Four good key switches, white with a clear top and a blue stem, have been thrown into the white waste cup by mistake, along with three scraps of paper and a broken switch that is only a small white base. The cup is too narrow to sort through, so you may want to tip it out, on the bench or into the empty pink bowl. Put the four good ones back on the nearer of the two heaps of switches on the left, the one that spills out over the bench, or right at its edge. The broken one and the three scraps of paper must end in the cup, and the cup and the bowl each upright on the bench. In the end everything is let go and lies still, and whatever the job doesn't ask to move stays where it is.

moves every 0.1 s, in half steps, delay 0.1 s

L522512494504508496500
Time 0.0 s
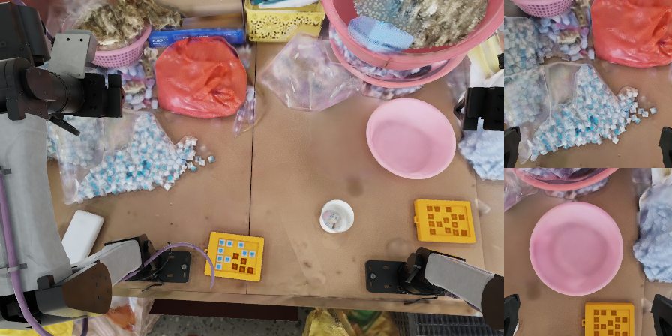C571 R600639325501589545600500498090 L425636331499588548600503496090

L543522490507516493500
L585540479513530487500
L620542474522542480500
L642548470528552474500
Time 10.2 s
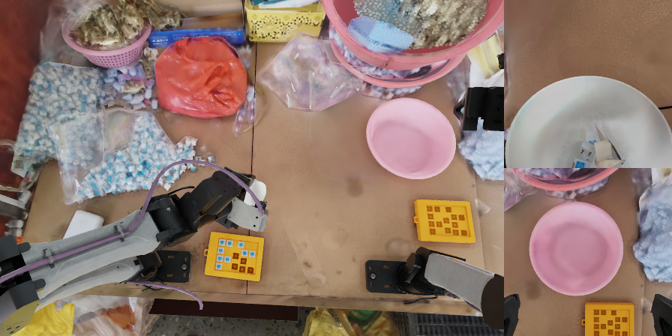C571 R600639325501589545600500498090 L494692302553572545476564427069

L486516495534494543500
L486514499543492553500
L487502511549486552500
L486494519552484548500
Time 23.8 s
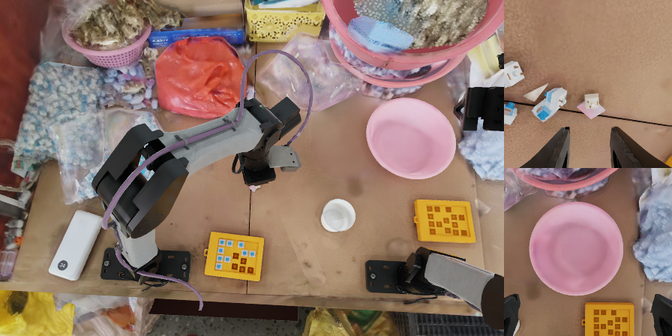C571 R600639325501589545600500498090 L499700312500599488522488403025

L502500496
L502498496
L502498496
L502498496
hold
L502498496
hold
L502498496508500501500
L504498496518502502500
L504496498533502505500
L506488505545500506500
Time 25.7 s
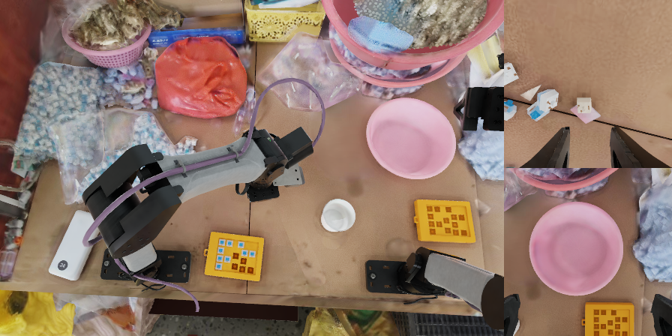C571 R600639325501589545600500498090 L500701308494599510518511402025

L501488514510496497500
L501488514508496497500
L501488512508496497500
L501488512508496499500
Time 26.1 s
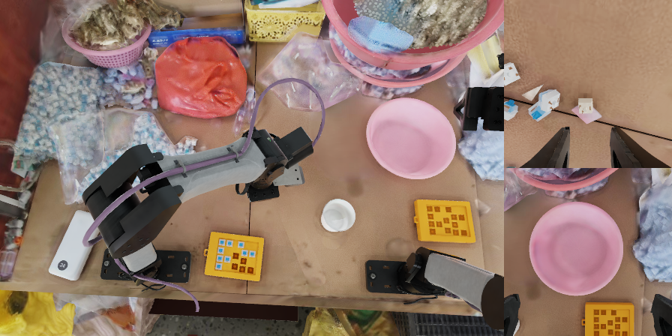C571 R600639325501589545600500498090 L500701309494599510518511402025

L499488512508496499500
L499488512508496499500
L501488512508496497500
L499488512508496499500
L501488512508496499500
L495506514508490499500
L491524517508482499500
L491536517508482499500
L495542516508486499500
L500542520508490499500
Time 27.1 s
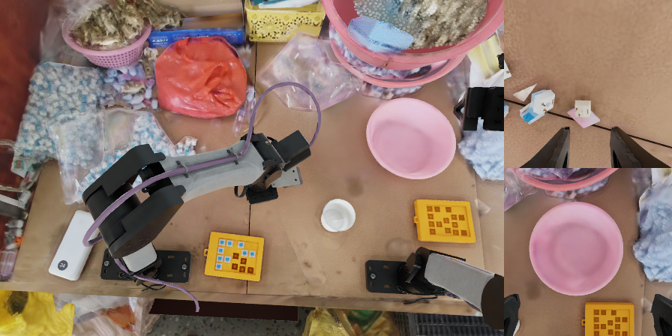C571 R600639325501589545600500498090 L499705308495599511522512403025

L500540520508492501500
L500532520508494501500
L500526518508494501500
L497518516506494501500
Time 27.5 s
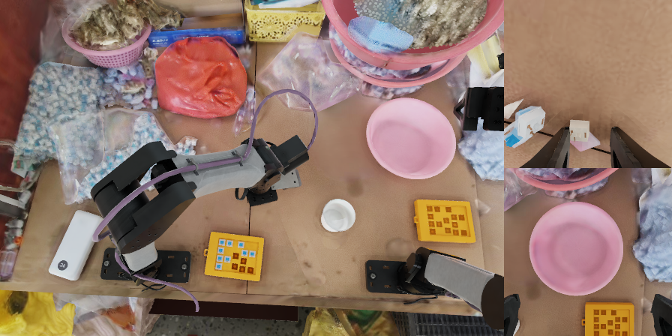C571 R600639325501589545600500498090 L499709308495599511523512403025

L493516515506494501500
L493516515506494501495
L493516515506494501495
L493516517506494503492
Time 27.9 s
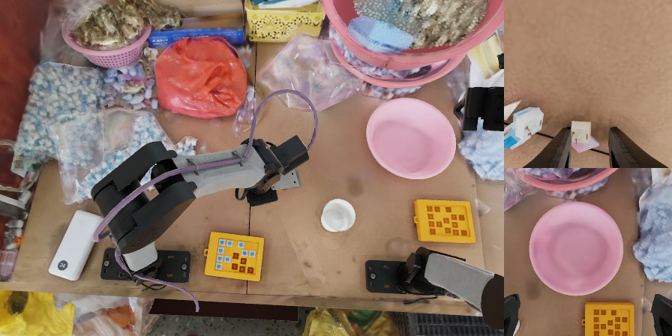C571 R600639325501589545600500498090 L499709308495599510523511403021

L494516519508494503492
L492514519508494503492
L491514517508494505494
L491514517506494505495
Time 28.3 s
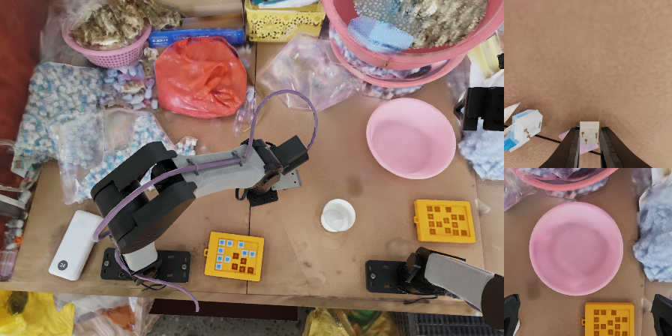C571 R600639325501589545600500498090 L499709308496599511523512403011

L491514515506494505495
L491514515506494505495
L491514515506494505495
L491490515506494505506
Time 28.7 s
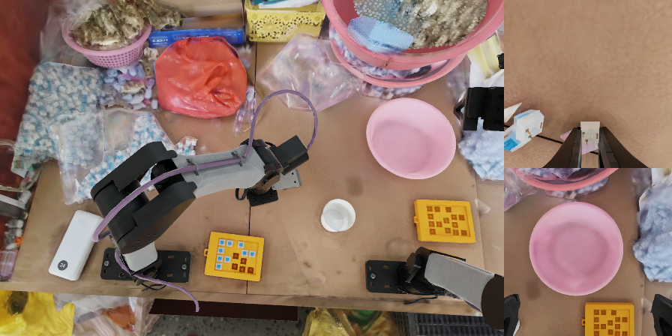C571 R600639325501589545600500498090 L499709308496599511523512403010

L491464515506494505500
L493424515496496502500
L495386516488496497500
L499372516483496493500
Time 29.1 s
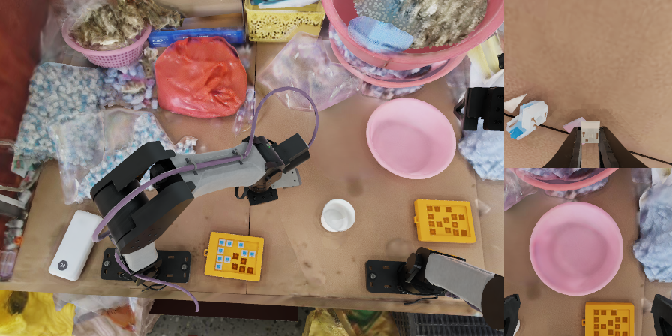C571 R600639325501589545600500498090 L500703310495599509524510404010

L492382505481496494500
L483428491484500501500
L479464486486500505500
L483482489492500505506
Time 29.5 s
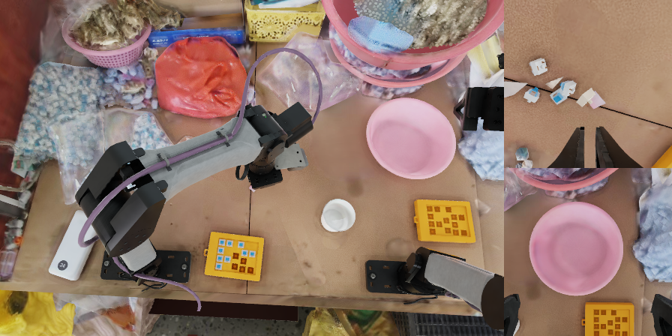C571 R600639325501589545600500498090 L500690311498600502525502403006

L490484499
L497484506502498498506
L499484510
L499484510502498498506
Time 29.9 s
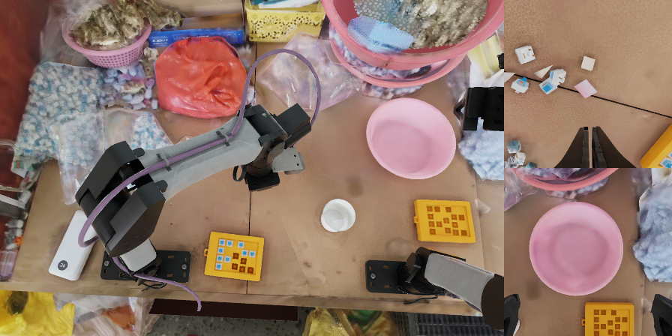C571 R600639325501589545600500498090 L499690309497600500525500403001

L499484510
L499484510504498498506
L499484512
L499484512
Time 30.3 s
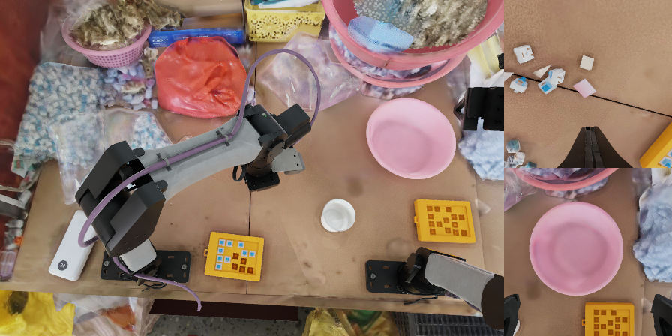C571 R600639325501589545600500498090 L499690309496600499525500403000

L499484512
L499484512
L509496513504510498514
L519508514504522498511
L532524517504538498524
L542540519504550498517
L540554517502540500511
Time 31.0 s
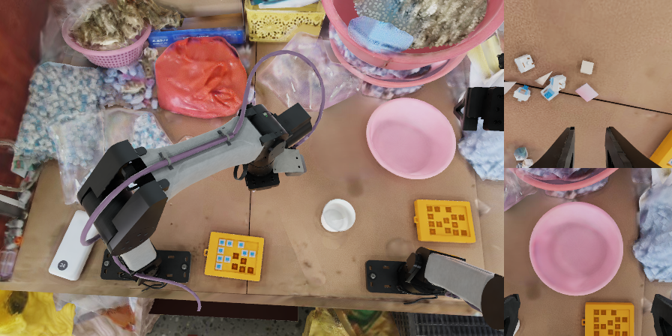C571 R600639325501589545600500498090 L501693310497600500512500401028

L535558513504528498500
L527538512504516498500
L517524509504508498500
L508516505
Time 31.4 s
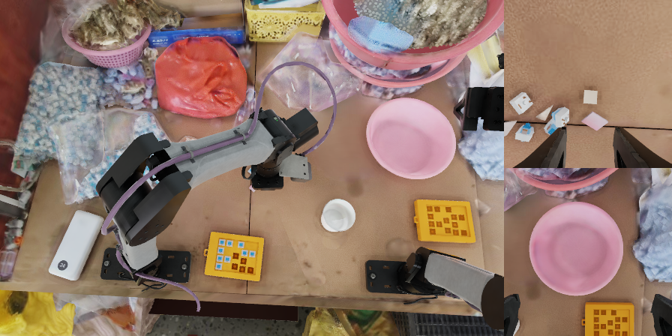C571 R600639325501589545600500498090 L505698312498600501501501400030

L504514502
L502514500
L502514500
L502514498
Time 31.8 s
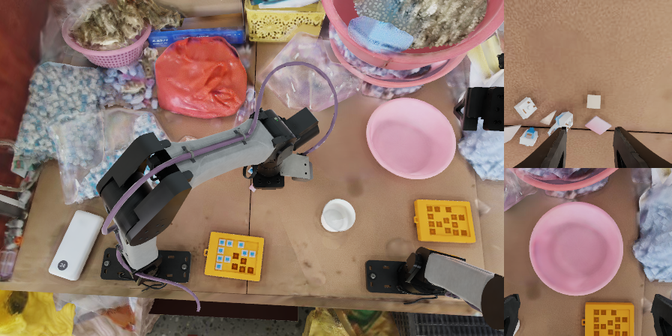C571 R600639325501589545600500498090 L505698312499600501501501400030

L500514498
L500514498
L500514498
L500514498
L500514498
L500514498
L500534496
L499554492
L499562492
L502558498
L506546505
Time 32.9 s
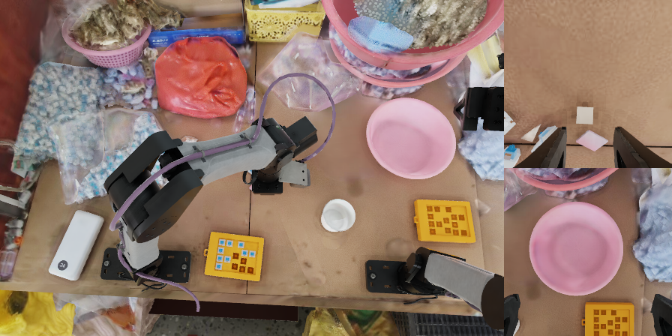C571 R600639325501589545600500498090 L504707310497600499499499400030

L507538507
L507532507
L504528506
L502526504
